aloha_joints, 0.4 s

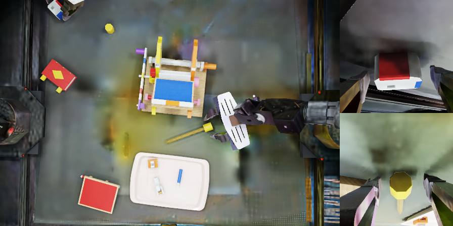R joints -7 3 50 43 16 114, -9 -115 14, -16 41 -90, -93 -36 1, 43. L joints 64 34 -1 9 85 15, 337 342 20, -35 36 -87, -72 -69 0, 62. Camera -6 -4 846, 4 1 -100, 1 -100 -1
[1.111, 0.592, -0.018, 0.164, 1.476, 0.266, 0.99, -0.120, 0.048, 0.864, 0.754, 0.287, 1.991, 0.69]

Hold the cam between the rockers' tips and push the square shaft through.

[1.114, 0.600, -0.021, 0.163, 1.479, 0.264, 1.00, -0.122, 0.045, 0.861, 0.768, 0.287, 1.971, 0.70]
